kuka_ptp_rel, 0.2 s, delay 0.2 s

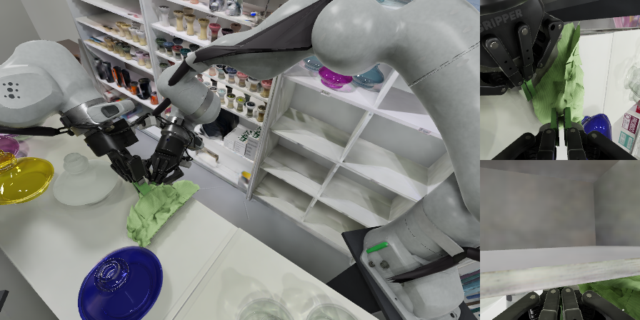R joints 27 64 25 -81 41 107 46, 269 115 14, -82 41 -40, -44 -90 0, 0. L joints 45 51 -73 -148 22 147 -1, 240 123 74, -46 -43 -77, -54 -55 63, 9. Camera -112 2 538, 65 -21 -72, -20 -97 10

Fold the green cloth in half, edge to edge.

L: PTP_REL {A1 0.12, A2 0.32, A3 -0.04, A4 0.16, A5 0.21, A6 -0.41, A7 0.15}
L: GRIP(0.0)
